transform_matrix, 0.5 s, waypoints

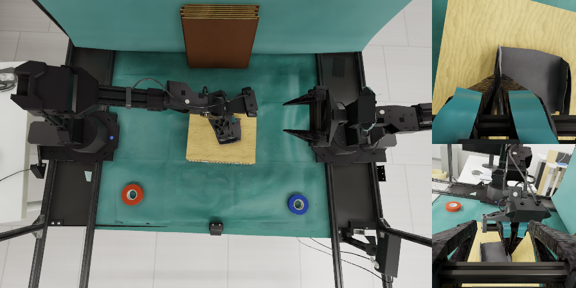R -1 -182 289, -1 100 -1, 99 1 15, 62. L 41 -45 107, 7 -38 -92, -98 -18 0, 3. Camera -162 16 794, 17 -2 -98, 0 -100 2
right matrix: -0.149 0.989 -0.007 -0.001 0.006 0.008 1.000 -0.182 0.989 0.149 -0.008 0.289; gripper: 0.062
left matrix: 0.167 -0.983 0.071 0.041 -0.907 -0.182 -0.381 -0.045 0.388 -0.001 -0.922 0.107; gripper: 0.003

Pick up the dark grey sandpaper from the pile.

right matrix: -0.149 0.989 -0.007 -0.001 0.005 0.008 1.000 -0.182 0.989 0.149 -0.006 0.289
left matrix: 0.610 -0.734 0.298 0.028 -0.667 -0.679 -0.306 -0.034 0.427 -0.012 -0.904 0.140; gripper: 0.000
